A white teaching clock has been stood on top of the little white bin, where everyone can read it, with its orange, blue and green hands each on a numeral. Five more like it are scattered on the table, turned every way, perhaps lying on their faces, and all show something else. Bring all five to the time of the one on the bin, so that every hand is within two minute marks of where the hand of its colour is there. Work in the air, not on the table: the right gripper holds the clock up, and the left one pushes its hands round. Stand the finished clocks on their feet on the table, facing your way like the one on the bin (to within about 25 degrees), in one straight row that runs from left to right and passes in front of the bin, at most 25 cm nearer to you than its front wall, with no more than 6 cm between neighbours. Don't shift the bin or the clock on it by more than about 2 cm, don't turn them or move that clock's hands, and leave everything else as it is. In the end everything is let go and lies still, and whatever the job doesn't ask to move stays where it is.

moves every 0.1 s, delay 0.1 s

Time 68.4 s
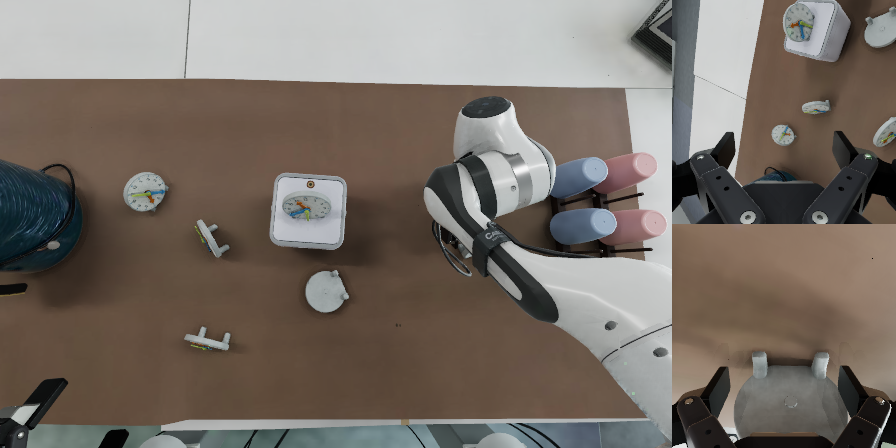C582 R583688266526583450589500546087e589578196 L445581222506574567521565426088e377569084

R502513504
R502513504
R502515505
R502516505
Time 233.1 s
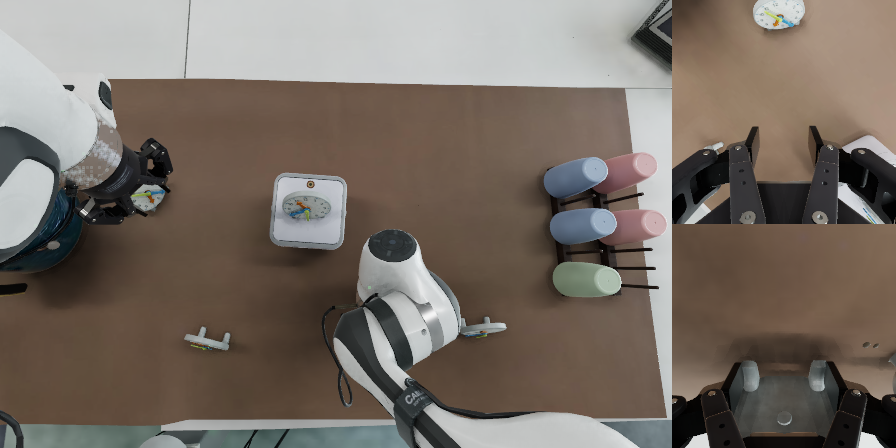C582 R523689211500584446600501503068e580560170 L428630279491599492562512577048e406554168

R500507512504498497490 L475529528491453496500
R498506511503499498490 L474529529491453497500
R496504508 L474529530491453497500
R496502506 L474530531491453497500
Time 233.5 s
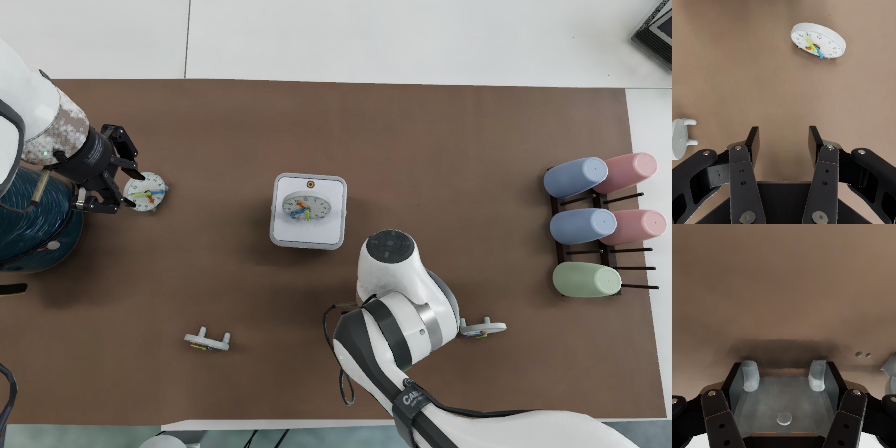C582 R524691213503585448600500505068e579560171 L414639285498599483510517598048e403559178

R497500504 L474530531491453497500
R499499502 L473530531490453498500
R500499501 L473531531489454499500
L473531531488454499500
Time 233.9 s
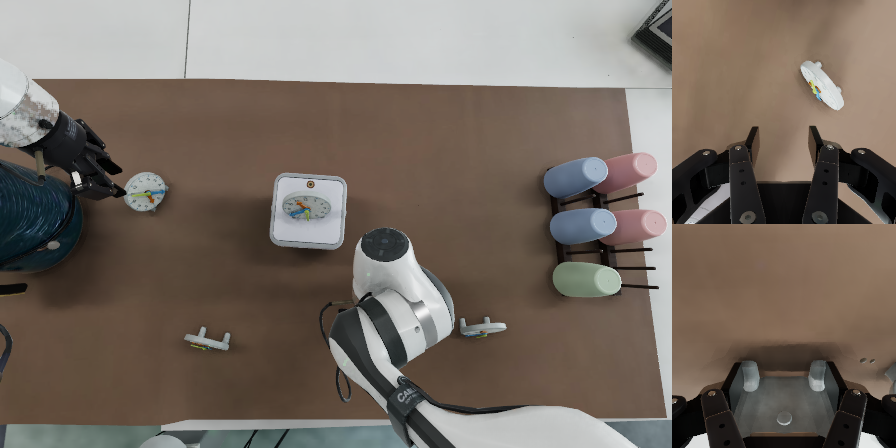C582 R522691214503586449600499505068e578561172 L402647291507597478460523589048e400565187

L473531532489455499500
R502499499 L478529531490461499500
R502499499 L482526529491466499500
R502499499 L494518523494479498500
